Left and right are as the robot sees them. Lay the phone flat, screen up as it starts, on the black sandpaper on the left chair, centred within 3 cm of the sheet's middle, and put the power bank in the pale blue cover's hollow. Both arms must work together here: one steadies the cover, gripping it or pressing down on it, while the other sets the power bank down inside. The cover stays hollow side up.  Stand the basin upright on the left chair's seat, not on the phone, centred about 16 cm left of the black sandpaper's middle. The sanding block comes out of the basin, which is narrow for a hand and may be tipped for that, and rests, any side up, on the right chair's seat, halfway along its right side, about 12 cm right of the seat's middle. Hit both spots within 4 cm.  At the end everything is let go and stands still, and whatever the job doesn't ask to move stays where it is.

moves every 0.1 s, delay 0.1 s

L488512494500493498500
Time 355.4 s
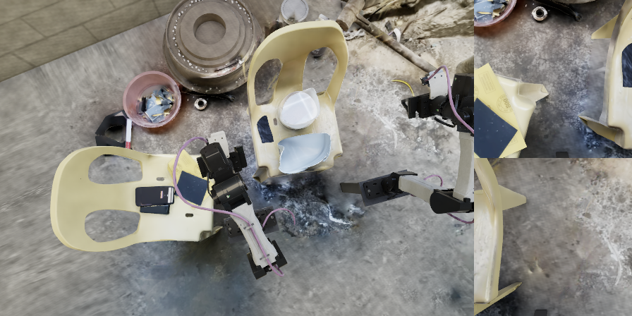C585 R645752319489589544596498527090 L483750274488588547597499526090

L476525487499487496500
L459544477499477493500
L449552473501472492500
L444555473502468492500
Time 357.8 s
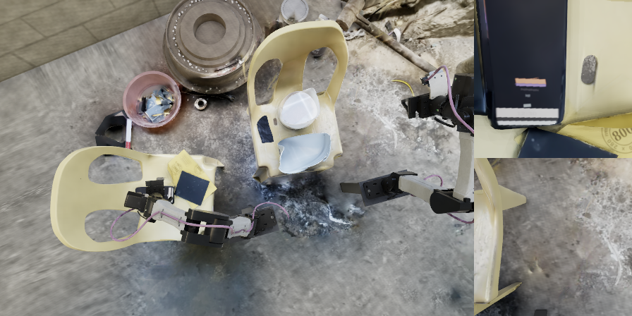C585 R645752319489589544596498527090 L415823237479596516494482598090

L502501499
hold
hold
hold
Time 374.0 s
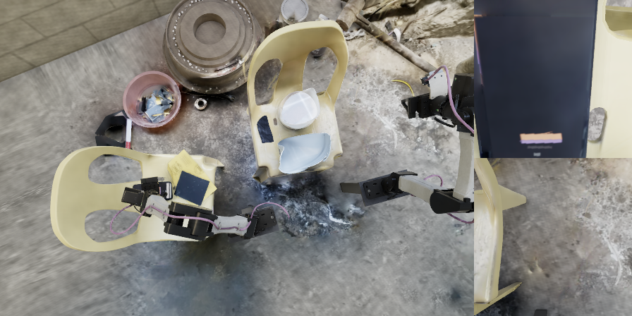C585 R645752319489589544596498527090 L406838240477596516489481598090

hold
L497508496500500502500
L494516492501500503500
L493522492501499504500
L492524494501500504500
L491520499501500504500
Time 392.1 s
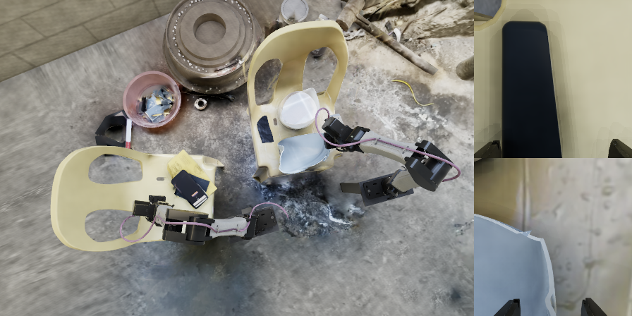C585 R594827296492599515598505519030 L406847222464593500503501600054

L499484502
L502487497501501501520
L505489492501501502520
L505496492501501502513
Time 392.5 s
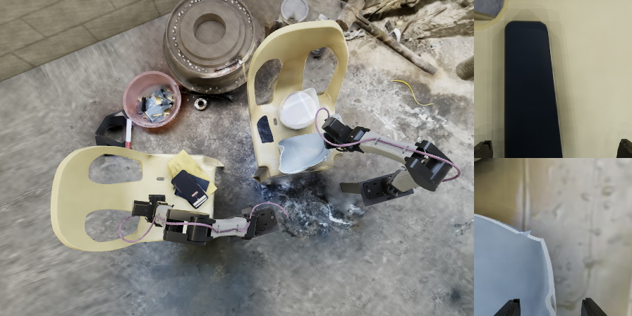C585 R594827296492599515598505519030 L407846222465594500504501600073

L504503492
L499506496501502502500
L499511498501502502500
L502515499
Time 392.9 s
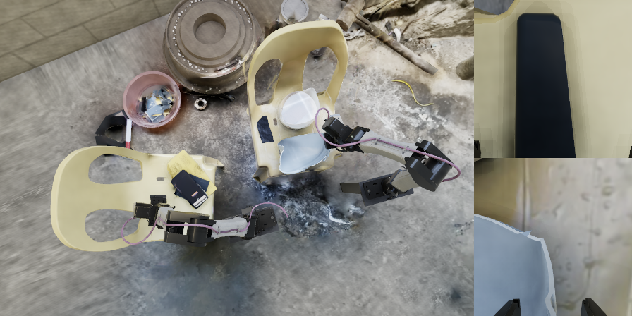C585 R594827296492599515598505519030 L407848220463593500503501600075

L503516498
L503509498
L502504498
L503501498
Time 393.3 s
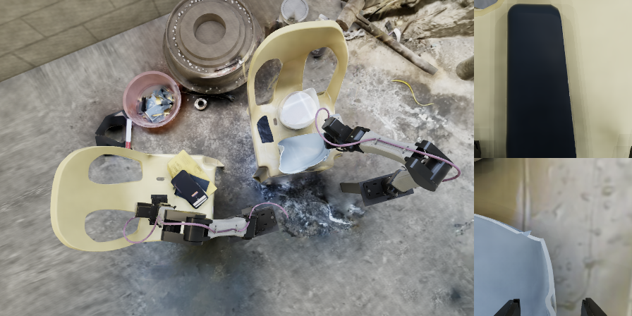C585 R594827296492599515598505519030 L407851220463593500503501600075

L504502498
L505502498
L505502498
L505502498
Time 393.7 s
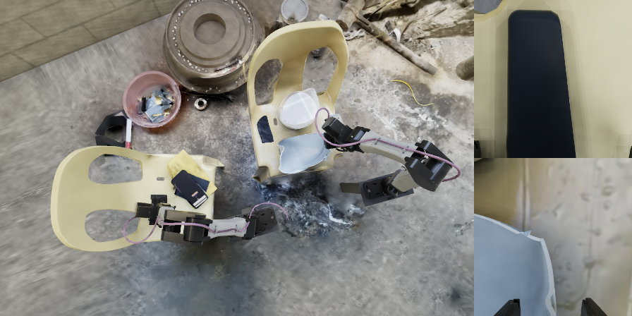C585 R594827296492599515598505519030 L407851220463593501504501600075

L504501499
L504501499
L504501499
L503501499
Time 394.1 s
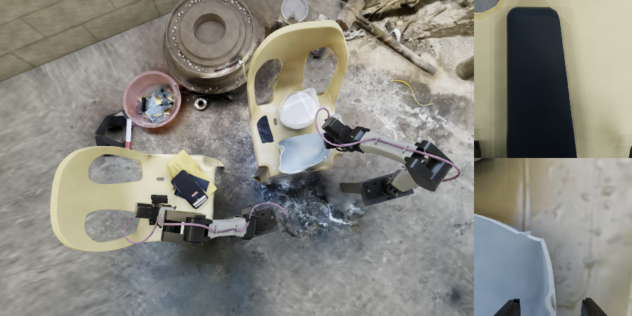C585 R594827296492599515598505519030 L407851220462593501505501600075

L504501499
L504501499
L503501499
L503501499
L503501499
L503501499
L503502502501500499489
L503503506501500499489
L503503510501500499483
L504504514501500498489
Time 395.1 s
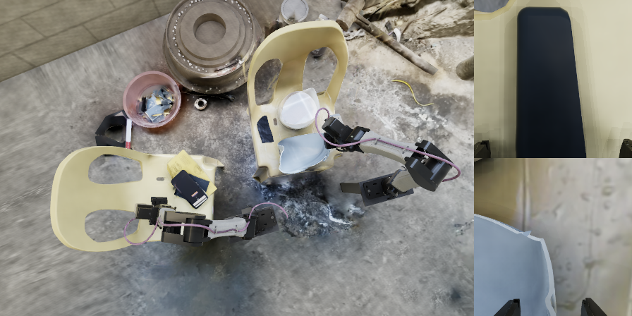C585 R594827296492599515598505519030 L407851219462593501504501600060

L503504513501500499494
L502503510
L501502507
L501502505
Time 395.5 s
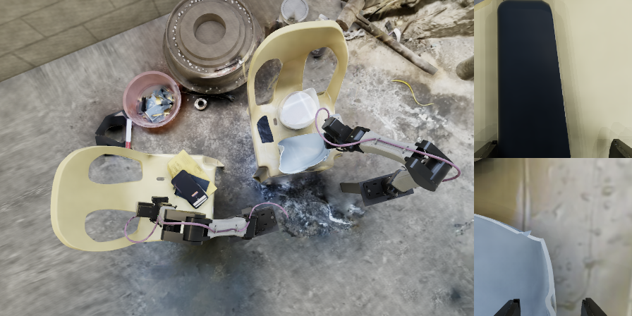C585 R594827296492599515598505519030 L408852221463593501505500600055

L500501506
L500501505
L500501505
L500501504
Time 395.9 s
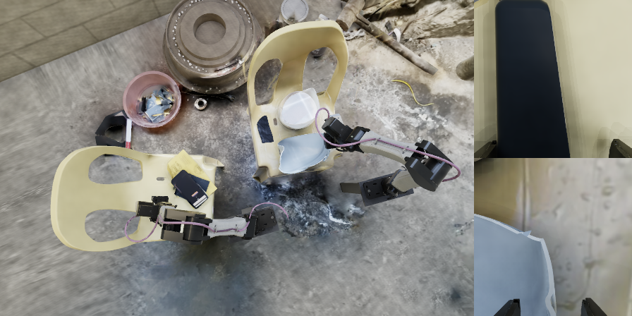C585 R594827296492599515598505519030 L408852222463593501504501600055

L500501503
L500501502
L500501502
L500501502
L500501502
L500500502
L500500502
L500500502
L500500502
L500500502
R500500500500500500470 L500500502501501500465
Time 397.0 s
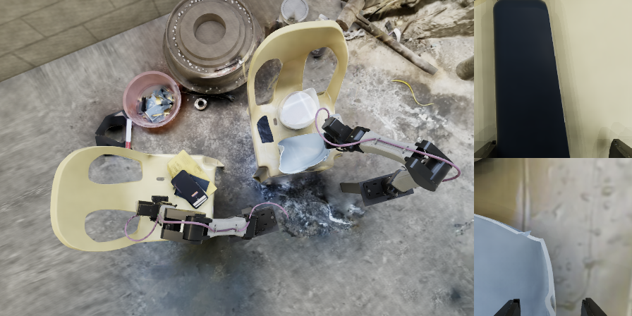C585 R595827296492599515598505519030 L408852222463593500503501600055

R500500500500500500470 L500500502501501500465
R500500500500500500488 L500500502501501500482
R497499499 L500500501500500500484
R496498499 L500500501500501500484
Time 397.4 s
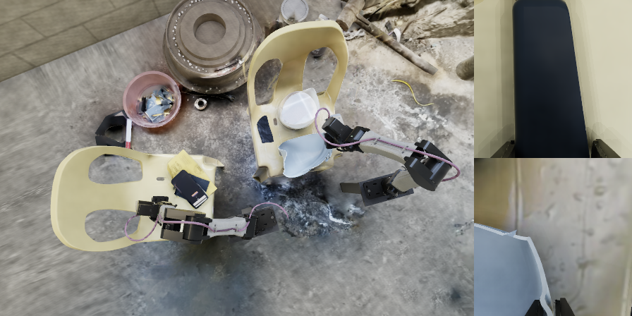C585 R596827296494599516598503518005 L408852222463593501504501600037

R496498499 L500500501500500500484
R497498500 L495494502501501501490
R497498500 L490488502501500503490
R497498500 L486476502
R497498500 L482464498498499503490
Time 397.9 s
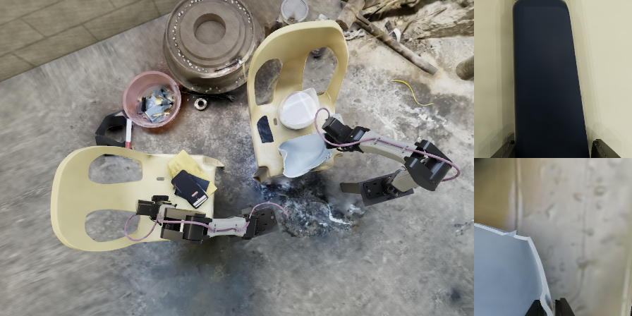C585 R596827296494599516598503518005 L408852225465594505506497600037

R497498500 L485453495497498504490
R498498501 L490444495496497506490
R498498500 L504434502496499507490
R498498501 L515431509495501506490
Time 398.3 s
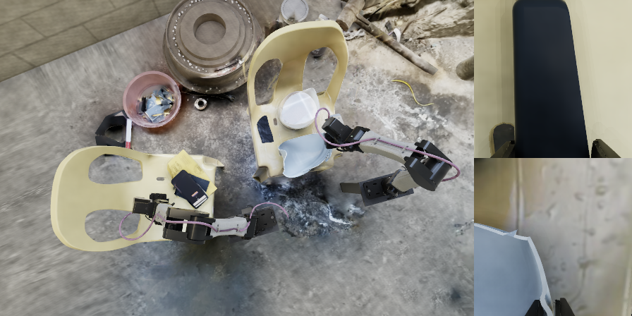C585 R595827296494599515598503518005 L407843228466594507508495600037

R498498500 L537441520495508504490
L552452528494514503490
L564462533494519502490
L566465536494522502490
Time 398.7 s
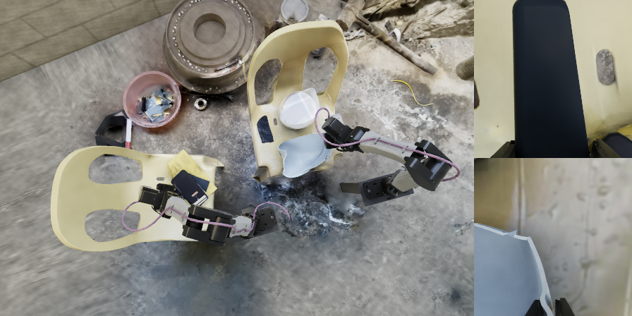C585 R595827296493599515598504518005 L424829242468594513525495597037

L563465537495524503490
L561465538496524504490
L563468536496525505490
L566471534496525504490
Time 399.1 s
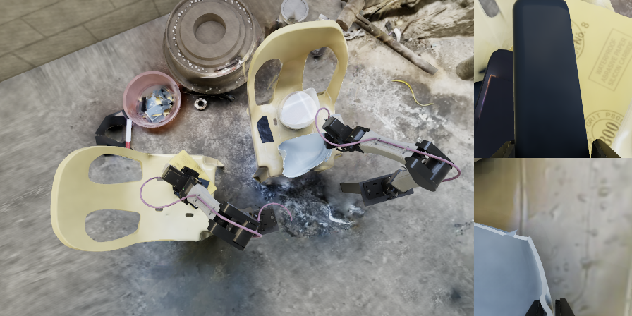C585 R595827296493599516598504519005 L448821260475594522555495584037

L568473530496525504490
L567474528497525505490
L568476525498525506490
L568478523498525506490
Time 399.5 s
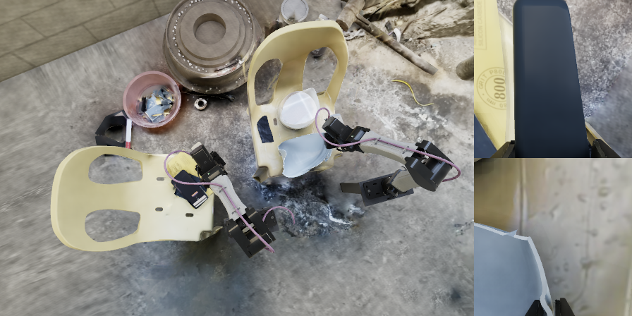C585 R595827296493599516598504519005 L475814275486595529581495558037

L568480519498525506490
L566480516499525506490
L563478513502525507490
L561478511503525507490
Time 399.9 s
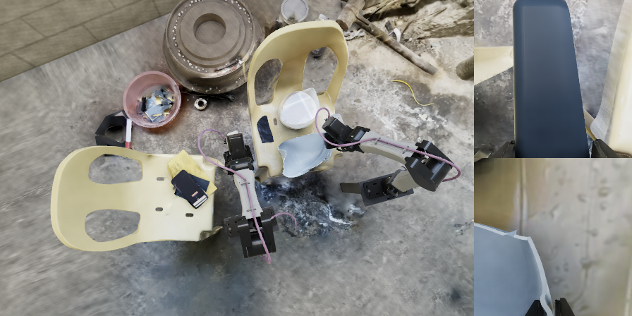C585 R595827296493599516598504519005 L504813281499596527597494524037

L561480503503525507490
L562482498503525507490
L562487491503525506490
L562490486502524506490
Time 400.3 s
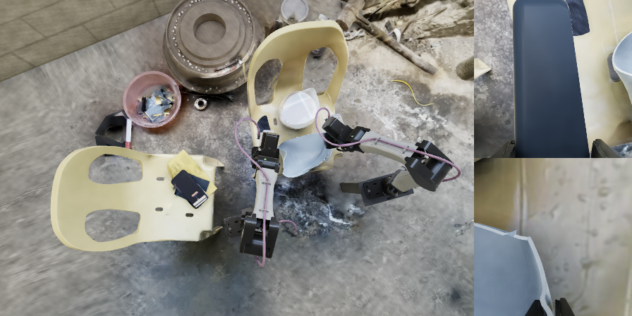C585 R595827296493599516598504519005 L531811279509597525599494487037

L559496487501523506490
L557499490502521505490
L543508501503515504490
L532516510505509503490
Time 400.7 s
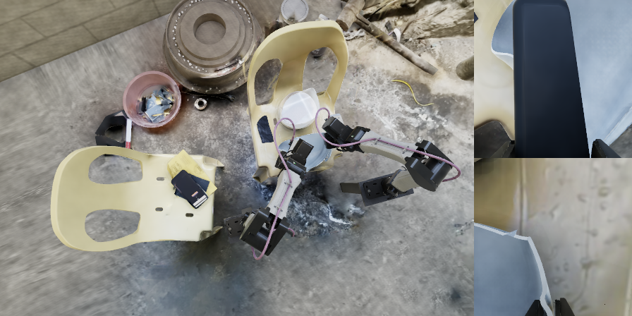C585 R595827296493599516598504519005 L554814270513598515590495457037

L518526523507503502490
L511531533509499501490
L506524536511497500490
L504516534512497500490
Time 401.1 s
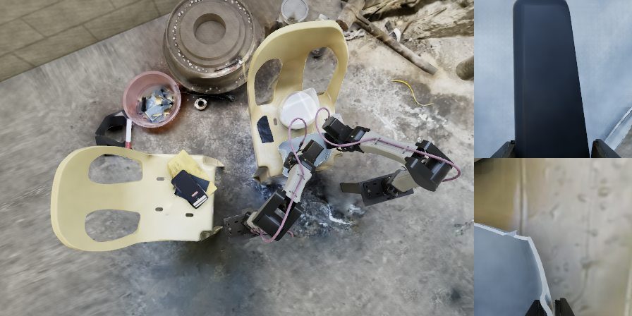C585 R595827296493599516598504519005 L560828271511599510588495454037

L501502529512497500490
L497495524511497500490
L494491520510497501490
L492491518509497502490
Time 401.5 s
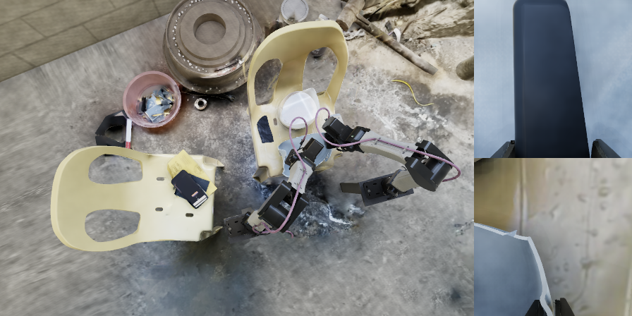C585 R595827296493599516598504519005 L562830275514598514588494453037

L491492516508497503490
L490492515507497503490
L491492514507497503490
L492492512506498502490
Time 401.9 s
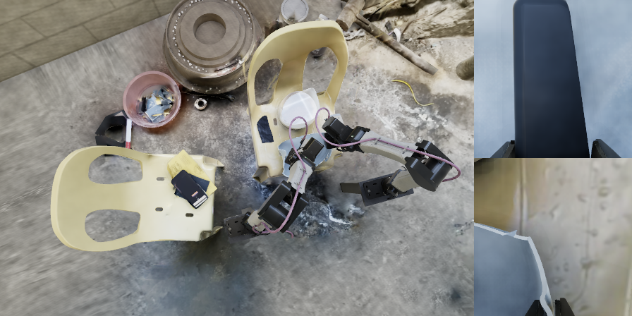C585 R595827296493599516598504519005 L561830276513598516589496455037

L496492508505499501490
L499494505
L500497501
hold
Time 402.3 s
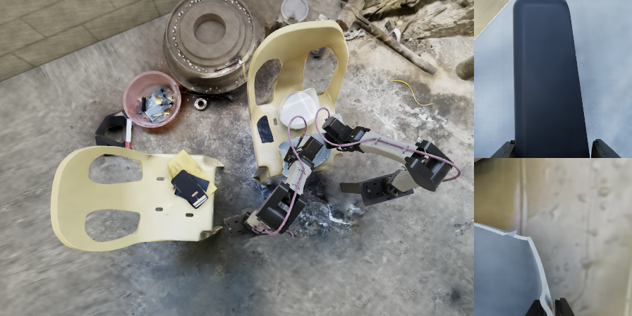C585 R595827296493599516598504519005 L560828279512597521589499455037

L499501498
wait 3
L504509501
L507519503
L510526504
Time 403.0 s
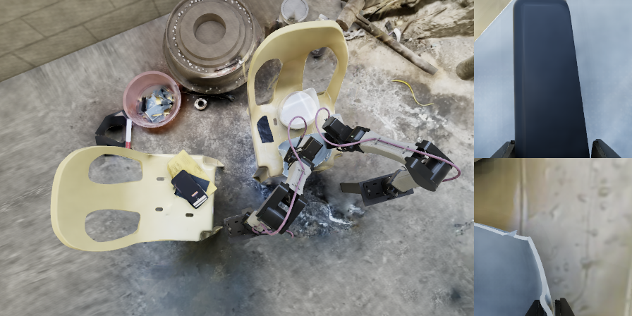C585 R595827296493599516598504519005 L561828280512597522589499455037

L510533503
L508530504
L508524506
L508518506
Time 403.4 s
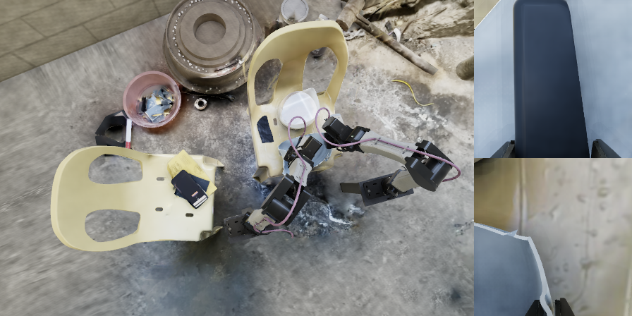C585 R595827296493598516598504518005 L562836281511597521589499455037

L507516505
L506512504499500500514
L506509504
L505508503499500500513
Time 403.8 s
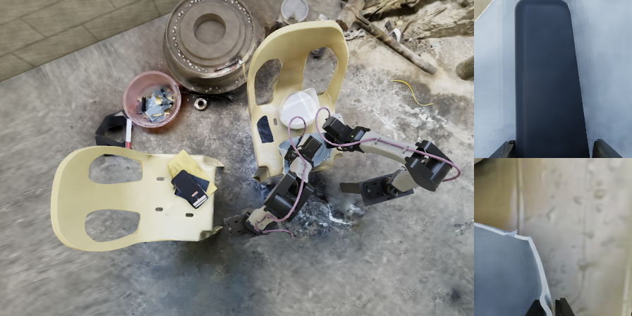C585 R595827297493598517598504517005 L563838282513597522589498455049

R500501497 L501511499
R500501498 L500511497498500502500
R500501497 L500511497498500502500
R500501497 L499509497498500502500
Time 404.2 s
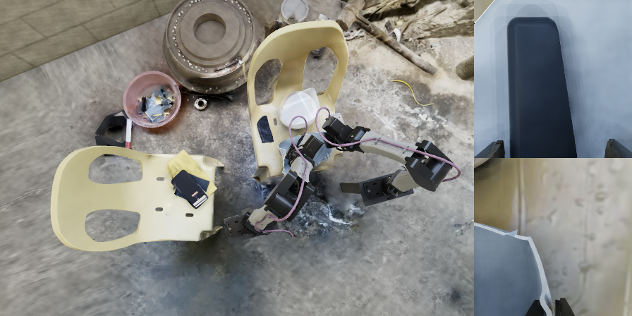C585 R595827297493598517598504518005 L564839282513597522589498455051

R500501498 L498506498
L498503498
L498502498
L498501498
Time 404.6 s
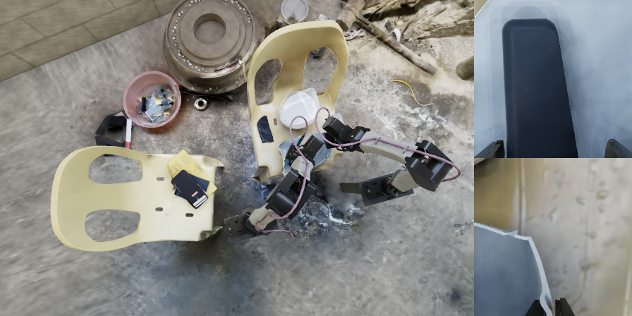C585 R595827296493598516598504518005 L564840282512597521589499454051

L498501498
L498501499
L498501499
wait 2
R500500499499500500514 L496487494
R500500499500500500506 L494474489
R501500501500500499509 L490453482
R505500504503501497500 L491434478
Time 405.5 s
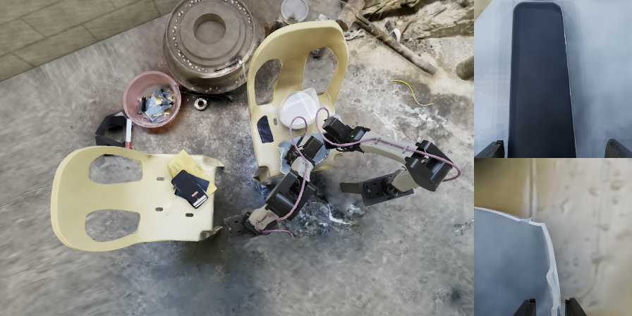C585 R593827295490599512598508519013 L562837280510597520589500455051

R506500505503501497512 L490427480499494498500
R506500505503501497509 L487432480496490500500
R506500505503501497511 L485443489490477501500
R505500504503501497506 L485449500486466502500
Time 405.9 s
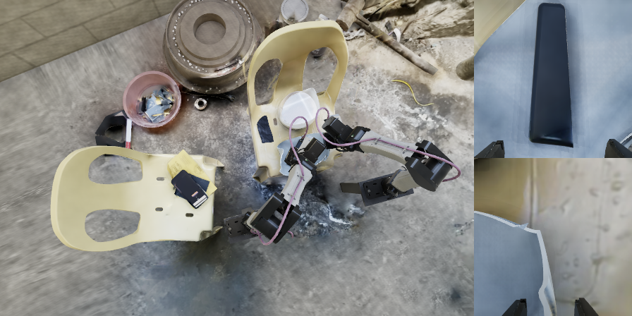C585 R594827295491599514598507519026 L560815277510597521593499462051

R505486500502500498506 L485455512483452501500
R505471496 L482463520481442501500
R504461494502496499500 L481479521483436499500
R503459493503492499500 L482488519486434497500
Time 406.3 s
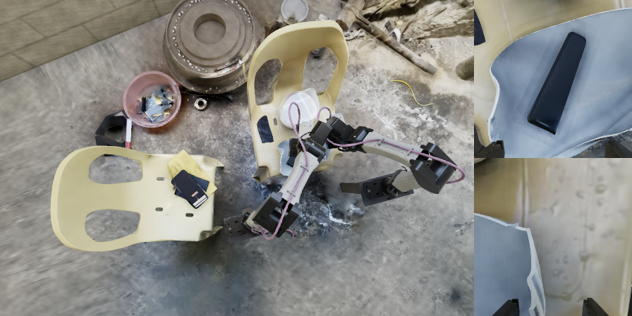C585 R595819296491598517598506519031 L557802289503599514599495512051

R505468491505485496500 L487497521493433495500
R507475491507480494500 L493502528501432493500
R505478493510474493500 L496507534508431492500
R503478496513470494500 L497510541513430493500
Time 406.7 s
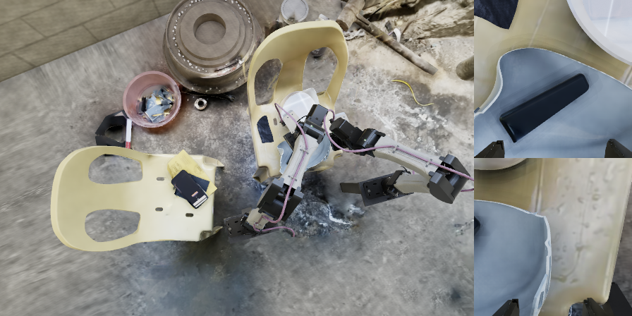C585 R596809294489597523594502535031 L554804296498599511572494569051

R502480498515467494500 L499507540514440494500
R502482498516465493500 L500503537514451495500
R503486498516463492500 L500498524510469496500
R501486499517462493500 L499494515507481497500
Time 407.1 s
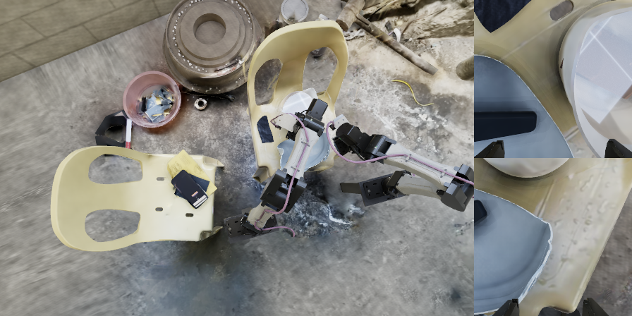C585 R596801294483592534578491562032 L554808305493598519530484594051

R499485500518462493500 L499493508505490497500
R496484500518461494500 L500494506503494498500
R494484501518461495500 L500495504502497498500
R494484500518461495500 L499495503502498499500
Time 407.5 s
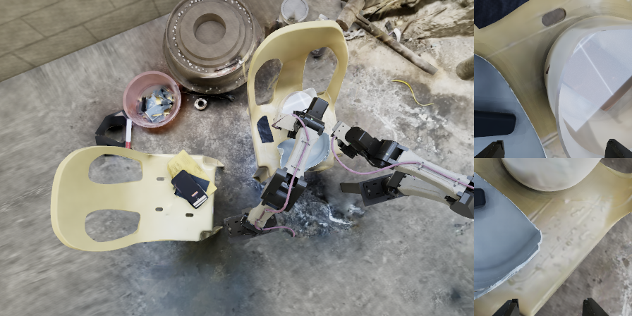C585 R597795295474587543550474583032 L554807307493597521522481596051

R493484500518460495500 L499495503
R492483499517460496500 L500495503
R491483499517459496500 L501495502
R490484497516459496500 L501496501
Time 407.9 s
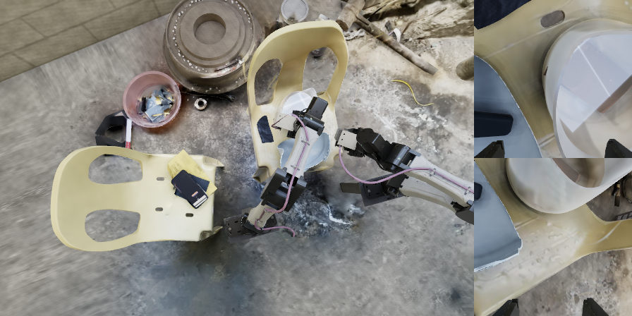C585 R598788296463580547518456588032 L554807307493597522521480596051

R489484495516458496500 L501497501
R488484494516457496500 L500497500
R487482494517457497500 L500497500
R487480493517456498500 L500497500
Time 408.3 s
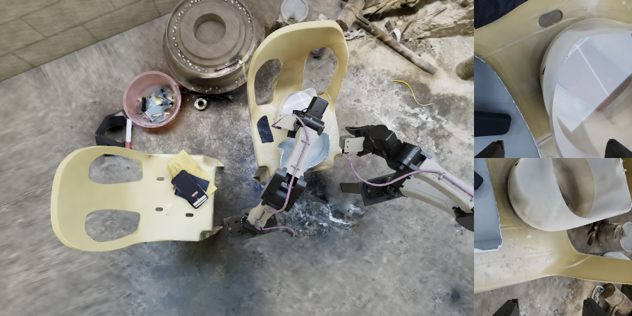C585 R599783297452576544484443580032 L554807308493597522521480596051

R486483493512466500500 L500497500
R486486493507477502500 L500497500
R486491492503485503500 L500497500
R489495493500490503500 L500497500
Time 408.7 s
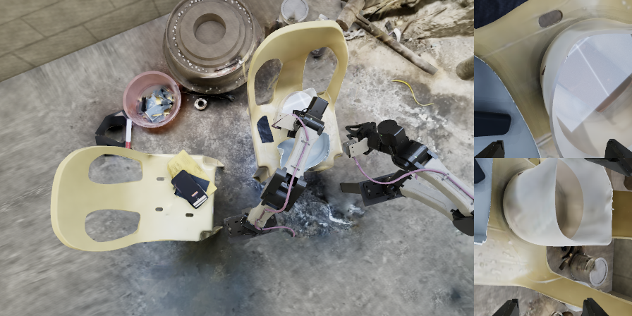C585 R598780297445573540464436568032 L554807308493597522521480596051

R490495495499493504500 L500498500
R491495495499495504500
R492496497499497504500
R494497499499498503500
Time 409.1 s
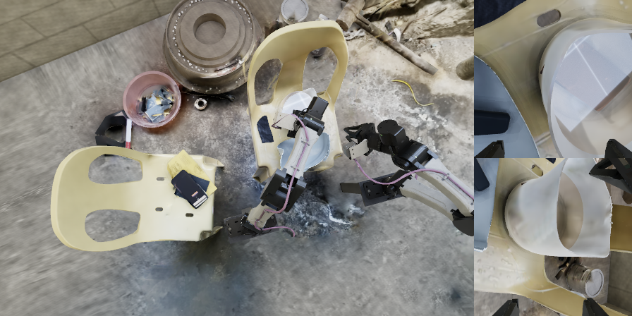C585 R596779295442573536462436567032 L554806308493597523521479596051

R495497500
R497498501
R498499502
hold
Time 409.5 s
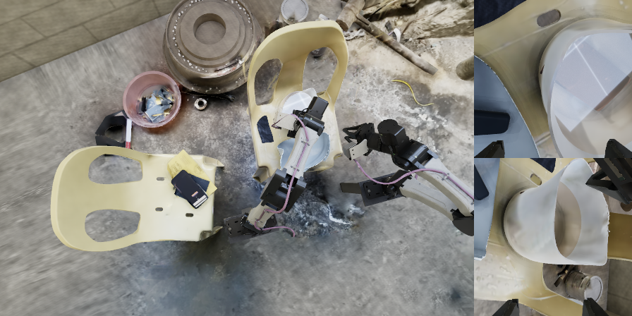C585 R595778295440571535462435566032 L554806308493597523521479596051

hold
hold
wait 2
L501513501
L503526503501499500500
